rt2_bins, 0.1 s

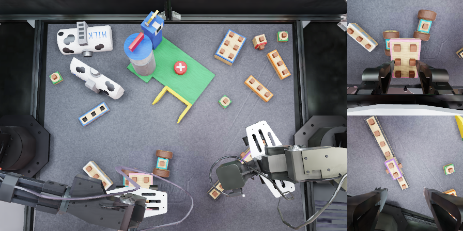R -14 -206 202, 4 0 -100, 92 38 3, 52. L -115 79 137, -1 1 -100, 1 -100 -1, 45. Camera 2 -9 844, 12 0 -99, 0 -100 0

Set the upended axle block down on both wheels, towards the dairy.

0 130 110 129 129 129 109 1 120 116 116 128 128 128 255
